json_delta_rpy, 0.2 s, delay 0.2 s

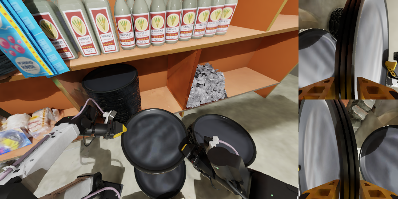R 180 -78 380, 59 58 -56, -20 -57 -80, 21. L 233 226 397, 34 -78 -53, -1 -56 83, 22. Camera -6 18 865, 70 17 -69, 15 -98 -8

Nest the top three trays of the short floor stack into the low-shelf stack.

{"right": {"position": {"x": 2.5, "y": 3.1, "z": 27.3}, "rotation": {"roll": 3.1, "pitch": -2.3, "yaw": 1.1}, "grip": 0.17}, "left": {"position": {"x": 1.0, "y": -3.2, "z": 27.9}, "rotation": {"roll": -2.0, "pitch": -3.4, "yaw": -0.2}, "grip": 0.17}}
